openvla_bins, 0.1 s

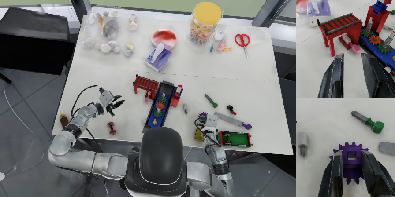R 282 93 986, 10 -59 80, 99 11 -3, 22. L -123 3 903, 73 -36 58, 61 73 -31, 21. Camera 993, 2 -39 -92

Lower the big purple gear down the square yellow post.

128 128 128 128 128 128 24 128 128 128 128 128 128 67
